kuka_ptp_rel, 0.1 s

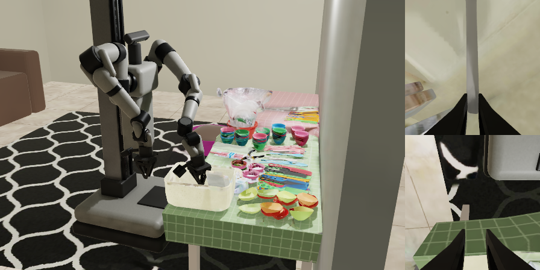R joints -96 74 -131 -115 -66 -28 -24, 168 -282 79, 0 -1 -100, 1 100 -1, 21. L joints -57 -28 -91 -53 -15 41 -68, 385 -223 52, 9 10 -99, -78 62 -1, 11. Camera 910 -1657 821, -32 88 -34, 94 34 0

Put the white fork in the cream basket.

R: GRIP(20.9)
L: PTP_REL {A1 0.12, A2 -0.65, A3 0.24, A4 1.29, A5 -0.08, A6 -0.58, A7 -1.31}
L: GRIP(5.7)
